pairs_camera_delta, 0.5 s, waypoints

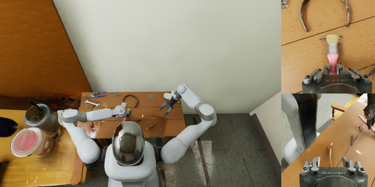R 189 182 1373, -58 74 35, -60 -67 43, 56. L -139 216 1477, 8 25 97, 96 26 -15, 18. Camera 1391, 2 -54 -84

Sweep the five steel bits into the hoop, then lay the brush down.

R: position x=+0 y=+0 z=+0 | L: position x=-10 y=-21 z=+13 rotation rx=+0.1 ry=+2.9 rz=+5.3 grip=-18
